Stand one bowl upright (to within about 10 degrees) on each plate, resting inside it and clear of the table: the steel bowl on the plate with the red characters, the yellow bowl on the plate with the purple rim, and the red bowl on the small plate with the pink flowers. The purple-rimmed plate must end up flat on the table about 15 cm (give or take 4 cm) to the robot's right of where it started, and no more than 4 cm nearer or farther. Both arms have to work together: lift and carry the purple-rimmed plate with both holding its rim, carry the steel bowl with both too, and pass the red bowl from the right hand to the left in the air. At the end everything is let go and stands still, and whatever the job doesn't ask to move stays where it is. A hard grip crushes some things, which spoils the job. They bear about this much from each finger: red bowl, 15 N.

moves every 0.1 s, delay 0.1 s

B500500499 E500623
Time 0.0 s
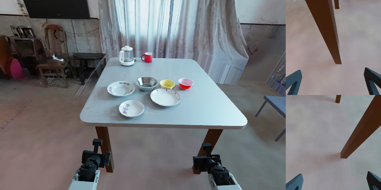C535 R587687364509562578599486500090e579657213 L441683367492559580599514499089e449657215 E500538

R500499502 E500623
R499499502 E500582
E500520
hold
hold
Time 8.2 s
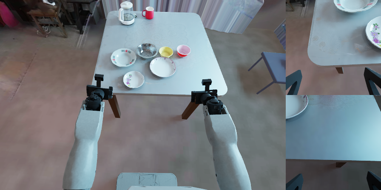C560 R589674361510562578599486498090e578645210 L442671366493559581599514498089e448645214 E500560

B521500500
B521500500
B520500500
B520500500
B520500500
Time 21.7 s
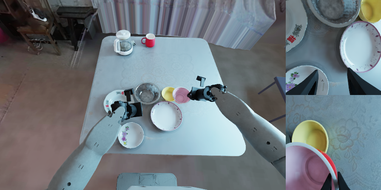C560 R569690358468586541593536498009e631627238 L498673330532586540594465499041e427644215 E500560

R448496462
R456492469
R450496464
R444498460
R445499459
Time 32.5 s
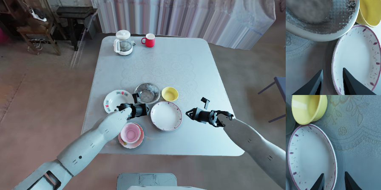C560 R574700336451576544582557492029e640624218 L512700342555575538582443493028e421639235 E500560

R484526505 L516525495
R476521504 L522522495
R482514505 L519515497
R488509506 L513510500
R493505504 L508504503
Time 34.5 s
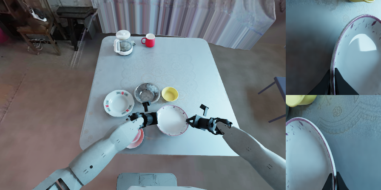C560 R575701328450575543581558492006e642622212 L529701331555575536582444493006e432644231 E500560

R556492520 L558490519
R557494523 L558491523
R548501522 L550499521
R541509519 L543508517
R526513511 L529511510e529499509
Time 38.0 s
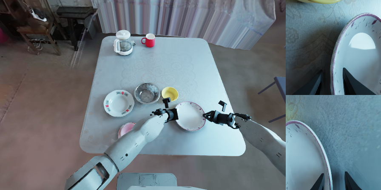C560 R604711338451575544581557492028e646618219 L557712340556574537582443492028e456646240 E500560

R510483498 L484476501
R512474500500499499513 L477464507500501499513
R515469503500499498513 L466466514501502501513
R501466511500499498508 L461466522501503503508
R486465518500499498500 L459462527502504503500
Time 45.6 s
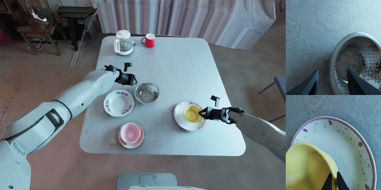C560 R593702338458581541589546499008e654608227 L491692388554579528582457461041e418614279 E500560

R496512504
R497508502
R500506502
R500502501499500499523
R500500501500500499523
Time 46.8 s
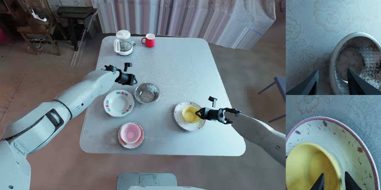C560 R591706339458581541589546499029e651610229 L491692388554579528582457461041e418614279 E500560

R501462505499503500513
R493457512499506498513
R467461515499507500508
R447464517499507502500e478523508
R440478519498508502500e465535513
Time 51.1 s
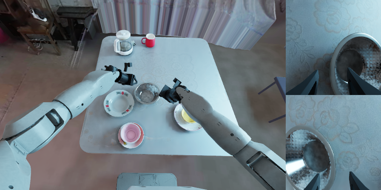C560 R537695366478586546581542460041e608635250 L491693388554579529582458461041e419615279 E500560

R480525507 L513529488
R483517504 L514522491
R488511504 L512514496
R493506503 L507507499
R496503503 L504503500e502496505
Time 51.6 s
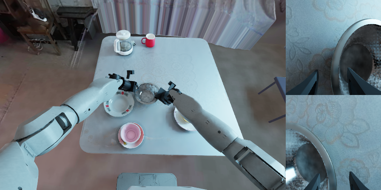C560 R532706368477586546581543460041e601637253 L494706383554580528582458462041e424618278 E500560

R497500501500499500460 L503499501500501500460e499495504
R497498500500499500460 L500497502500501500460
R496498500500499500473 L499496504501500500473
R499500499500500499488 L497497503501499501487
R499500499500500499488 L498498502500500501487
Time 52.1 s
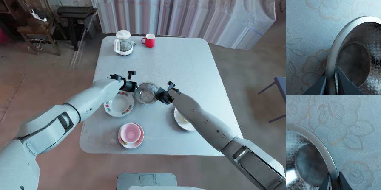C560 R530706369476585547581544461013e600637254 L496706383555579527581457461013e424618279 E500560

R500500499499500499488 L498498501500500501487
R497487499 L496485501
R495474499 L493472501
R486464497 L484461498
R478461495 L476458496
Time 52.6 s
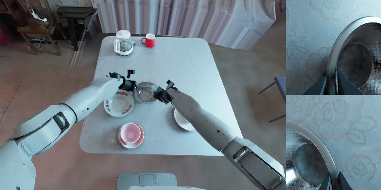C560 R528698368478586546582542460013e599637254 L493699383553580527582458461013e418616277 E500560

R464472486 L462470487
R456485480 L451483480
R449496474 L444495474
R449503471 L443502471e456481474
R449503472 L445502472e459479475
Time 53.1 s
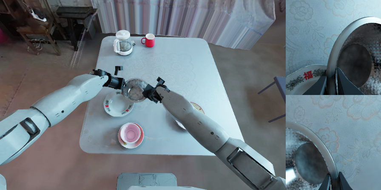C560 R507689360477586546582543461013e591639254 L473690375554579528582458461013e400609268 E500560

R450500474 L446500474
R454503481 L451502480
R460509486 L456509484
R474514492 L471514490
R486515496 L483514495
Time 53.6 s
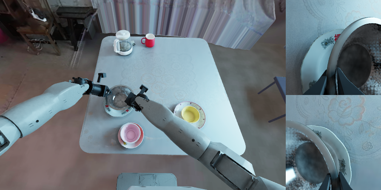C560 R485693351476586546582543461013e579641253 L451694366554580527582458461013e388604260 E500560

R496509500 L493508499
R502503502 L498502500
R505501502
R505500502
R505501502
R504500502
R504500502
R504500501
R503500501
R503500501
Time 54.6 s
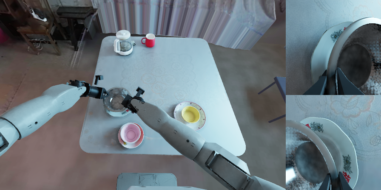C560 R484695350476586546582543462013e576642252 L450696365554580527582458461013e388604259 E500560

R502499501
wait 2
R502506501 L501506500
R503513501 L502513500
R504518501 L502517500
R503518498 L502517499
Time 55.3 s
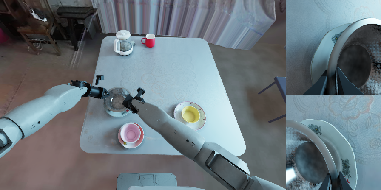C560 R485699352476585546581544462013e576642252 L451699367554579528582458461013e389605260 E500560

R501514497 L501511499
R500510497 L500508499
R500505498500500499514 L499503499500500500514
R500502498500500499514 L500501499500500500514
R499500498500499500512 L499499499500500500512
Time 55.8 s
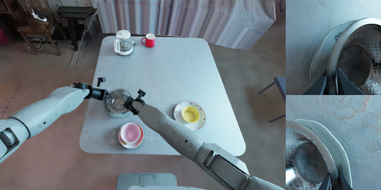C560 R487704352479586547582541460024e576642252 L451703367554579528582458460023e392607261 E500560

R491497496500498502500
R490496495500498502500
R490496495500498502500 L498500499
R490496496
R498484494 L497492501
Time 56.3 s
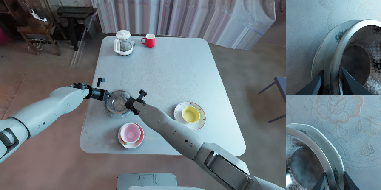C560 R487704352479586547581542460025e577642252 L451703366554579528582458460024e391607261 E500560

R506472493 L494484502
R517469480 L489477503
R528473472 L486474504
R535482458 L480473500500500500505
R541485452e590462527 L475474495500500500505
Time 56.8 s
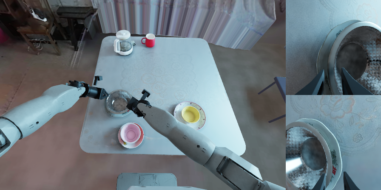C560 R492695340477586545581543460025e591640250 L446696366554580528582458461026e386602258 E500560

R549476453e592454528 L469477489
R554470449e592450522 L466478486
R558472440e589450511 L468480486
R559476431e585452499 L472481488
R554478435e573458492 L479487489
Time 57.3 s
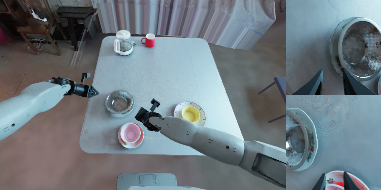C560 R505688326477585547582543461025e615629255 L433686362554580528582459460029e378595253 E500560

R549480442e562463488 L484489490
R536484458e545470492 L490492493
R522487478e528478498 L494493496
R508491496 L498496499
R497493504 L501497499
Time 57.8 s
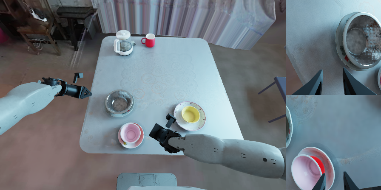C560 R521684306480587545582540460025e635618252 L426682359553580528582459461029e374590249 E500560

R496495503 L502498500
R496496501 L502498500
R496496501 L501498500
R497496501 L502498500
R498497500
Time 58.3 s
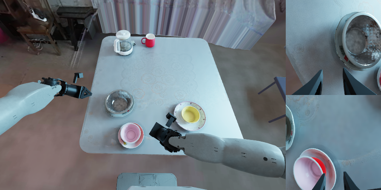C560 R520683307479586546582541460025e635618252 L426682359554580528582459461029e373590249 E500560

R499498500
hold
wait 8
R500498500500500500505
hold
hold
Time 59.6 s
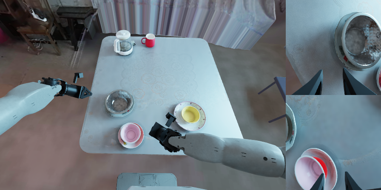C560 R520683307478586546582542461029e635618253 L426682359554580528582458461029e373590249 E500560

done
